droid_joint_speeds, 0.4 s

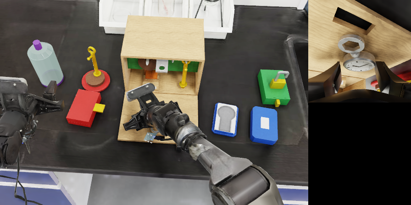R joints 36 140 -111 -4 30 9, 505 42 29, 53 30 -79, -50 87 0, 50. L joints 0 90 -45 1 -23 0, 460 306 217, 96 0 -29, 1 100 1, 63. Camera 17 -17 816, 56 4 -82, 7 -100 0

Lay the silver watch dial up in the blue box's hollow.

[-0.13, -0.15, 0.17, -0.29, 0.07, 0.47, 0.56, 0.00, 0.00, 0.00, 0.00, 0.00, 0.00, 0.29]
